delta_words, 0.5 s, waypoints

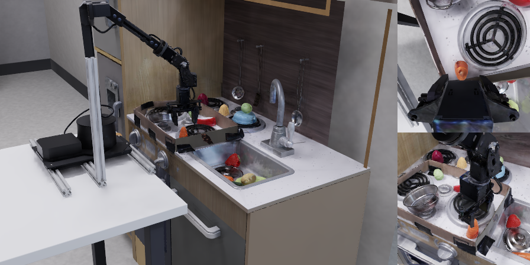R -37 476 1234, 1 100 -1, 96 -1 28, 46. Camera 558, 0 39 92, 100 0 0

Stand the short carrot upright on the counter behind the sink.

R left 4 down 2 away 1 tipleft 1 open 1
